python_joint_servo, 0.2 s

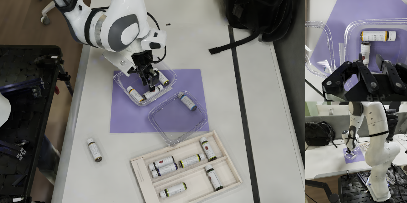R joints 19 28 -4 -134 -44 163 20, 498 132 50, 17 -21 -96, -59 76 -27, 38. Camera 525 -445 878, -1 53 -85, 100 2 0
arm.servo_j([0.339, 0.482, -0.063, -2.332, -0.765, 2.846, 0.347])
arm.gripper.move(0.038)

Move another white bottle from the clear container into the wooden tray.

arm.servo_j([0.341, 0.486, -0.062, -2.323, -0.765, 2.831, 0.349])
arm.gripper.move(0.037)
